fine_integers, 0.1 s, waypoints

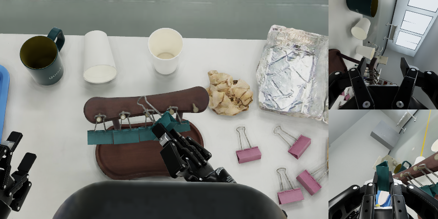R 343 -4 253, 76 65 3, 40 -42 -81, 21. L 320 249 213, 92 -31 -22, 28 16 95, 67. Camera 48 -13 1149, 35 1 -94, 2 -100 0
34322,-355,25304,-16490,1987,-11559,2069,32043,24902,21315,13639,12549,7112,6743

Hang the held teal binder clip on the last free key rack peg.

34978,-2985,24780,-16048,3657,-11238,0,32008,24885,21264,13734,12497,7124,6832
